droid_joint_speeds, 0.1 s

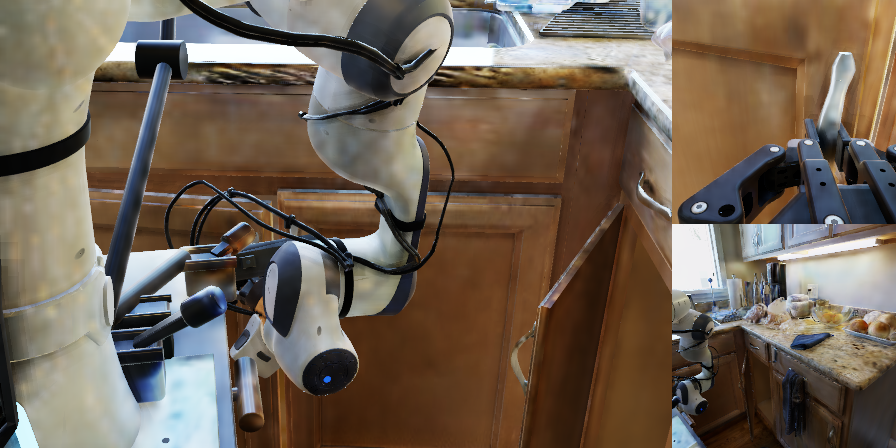R joints 36 88 17 -92 115 114 -7, 592 -170 -316, 97 21 -14, 21 -98 -2, 16. Camera -484 -139 323, 87 -13 -47, -15 -99 0

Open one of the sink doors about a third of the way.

[0.00, -0.08, -0.20, -0.16, -0.39, -0.19, 0.06, 1.00]
